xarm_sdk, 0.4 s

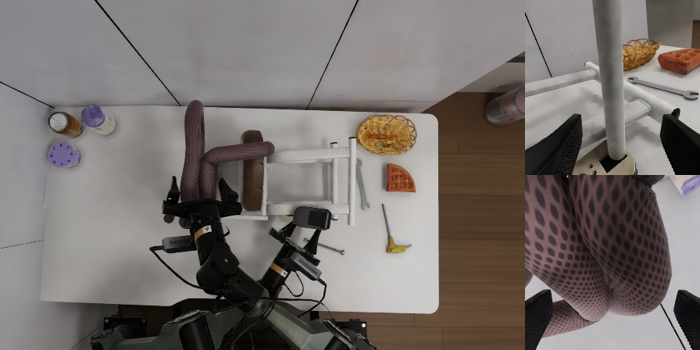R 414 70 325, 74 28 -62, 0 91 41, 99. L 315 -198 89, 83 -54 -12, -55 -81 -19, 61. Camera 370 -73 1171, 8 0 -100, 2 -100 0
right.set_servo_cartesian([413.7, 70.3, 325.5, 146.2, 42.2, 156.0])
right.set_gripper_position(844)
left.set_servo_cartesian([315.5, -198.1, 89.5, -123.4, -77.1, -90.1])
left.set_gripper_position(520)

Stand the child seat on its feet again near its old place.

right.set_servo_cartesian([407.3, 64.6, 332.3, 146.8, 43.1, 156.3])
right.set_gripper_position(846)
left.set_servo_cartesian([305.5, -195.7, 101.9, -119.1, -78.2, -94.1])
left.set_gripper_position(527)
